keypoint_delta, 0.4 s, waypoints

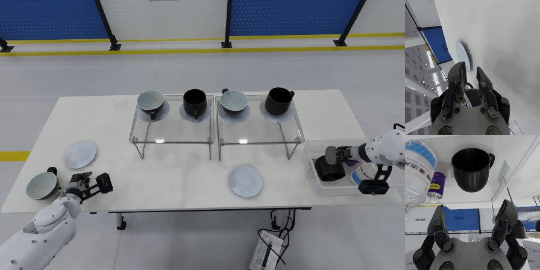R 468 636 346, 1 92 39, -100 0 3, 112. L -462 738 327, -16 53 83, 10 85 -52, 22. Camera 780, -2 82 57, 100 2 0

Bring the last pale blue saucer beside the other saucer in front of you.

R500500500505500499496501500 L457500512490502496486494500
